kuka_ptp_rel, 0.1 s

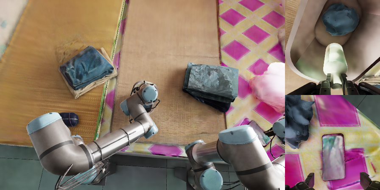R joints 22 -85 113 -119 -90 -107, 304 -731 139, 0 0 -100, -63 78 0, 87. L joints 36 -82 114 -132 -62 -69, 521 56 168, 47 15 -87, -31 95 0, 22. Camera 70 29 1253, 34 2 -94, 6 -100 0

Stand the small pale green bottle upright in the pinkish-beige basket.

R: GRIP(87.6)
L: PTP_REL {A1 -0.03, A2 -0.06, A3 -0.01, A4 0.09, A5 0.01, A6 -0.03}
L: GRIP(0.0)
